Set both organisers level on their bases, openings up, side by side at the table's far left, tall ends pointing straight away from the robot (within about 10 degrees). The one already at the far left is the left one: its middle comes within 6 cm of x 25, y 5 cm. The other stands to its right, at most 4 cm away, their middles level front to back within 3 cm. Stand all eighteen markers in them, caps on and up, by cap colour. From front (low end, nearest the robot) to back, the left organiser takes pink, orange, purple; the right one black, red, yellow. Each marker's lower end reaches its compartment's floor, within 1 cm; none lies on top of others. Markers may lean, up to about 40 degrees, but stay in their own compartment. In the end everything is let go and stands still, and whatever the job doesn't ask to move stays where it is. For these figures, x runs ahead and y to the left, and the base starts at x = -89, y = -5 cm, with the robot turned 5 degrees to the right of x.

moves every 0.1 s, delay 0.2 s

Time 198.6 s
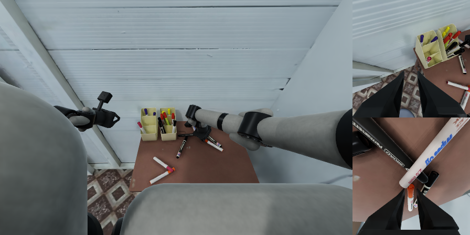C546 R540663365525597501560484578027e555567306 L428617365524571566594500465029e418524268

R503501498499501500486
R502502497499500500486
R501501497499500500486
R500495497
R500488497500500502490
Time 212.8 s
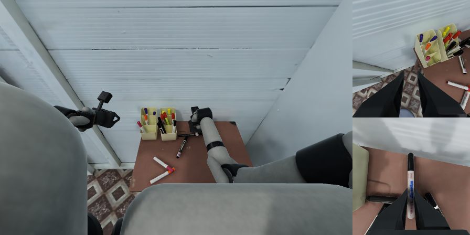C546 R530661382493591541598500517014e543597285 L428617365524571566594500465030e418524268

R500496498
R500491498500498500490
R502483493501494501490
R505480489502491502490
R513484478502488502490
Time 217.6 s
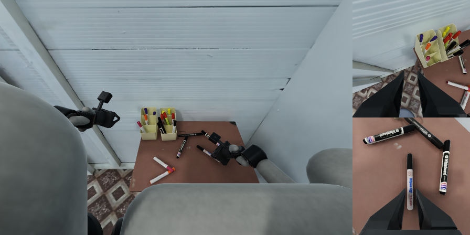C546 R549658338461586533566501575024e597597249 L428617365524571566594500465030e418524268

R476476525492499489500
R480483527494500491500
R483488521495500493500
R485491514496500495500
R488496511496500496500
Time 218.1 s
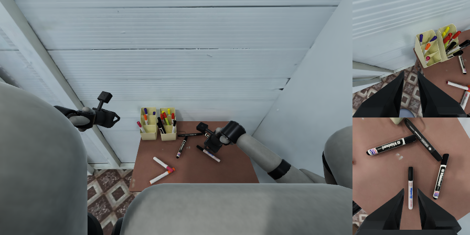C546 R539651347479596519564499577030e593592271 L428617365524571566594500465030e418524268

R491500509496501496500
R491501506496501497500
R491500505497500498500e491492516
R492499505497500498500e493491515
R496498504
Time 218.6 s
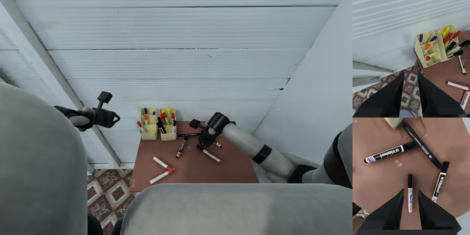C546 R535652350484598513565500576030e587590280 L428617365524571566594500465030e418524268

R497500503
R498504501499500498500
R498505500
R496500501
R498497502
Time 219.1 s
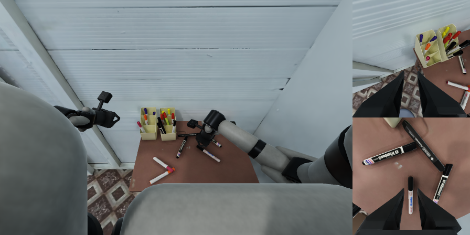C546 R534654351487599511564500576030e585588284 L428617365524571566594500465030e418524268

R500498502
R500498502
R500498501
R500498501
R499498501
R499498500
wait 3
R499510501
R498520502
R496525501
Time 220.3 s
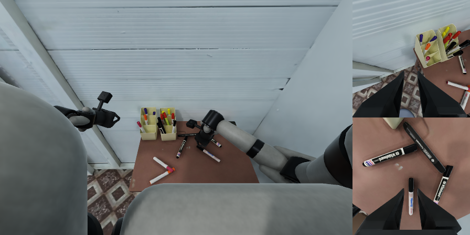C546 R534654352488599512565499576030e583589284 L428617365524571566594500465030e418524268

R496524499499499501500
R497515501
R498508501
R498503500500500501470
R498502499500500500470
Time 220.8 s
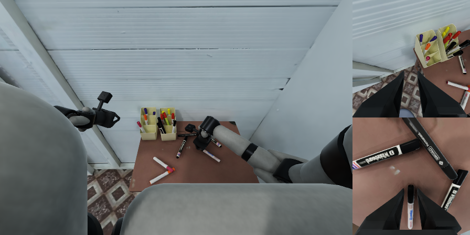C546 R533663352488599511564500577030e580591284 L428617365524571566594500465030e418524268

R500501499500500500484
R500501499499500500486
R500502498499500500486
R500502498499500501486
R500495499
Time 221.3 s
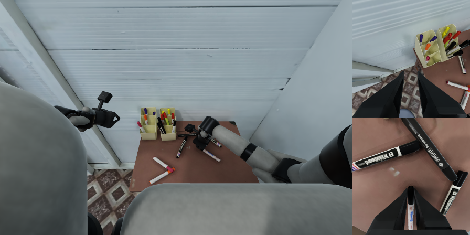C546 R532663353488599511564499577015e581591283 L428617365524571566594500465030e418524268

R499489499500500501490
R497480500503499505490
R496473500505499508490
R498474499507500512490
R495477497508499515490
R491478497509498516490e520504475
